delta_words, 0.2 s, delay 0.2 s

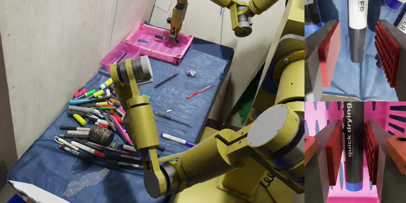R 106 829 1179, -12 99 5, 41 1 91, 17. L -14 835 529, 24 97 -7, 26 0 97, 29. Camera 865, 0 74 67, 100 0 0

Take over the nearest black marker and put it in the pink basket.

R right 1 down 9 away 2 tipaway 0 close 12 L right 3 down 10 near 1 tipaway 0 close 1
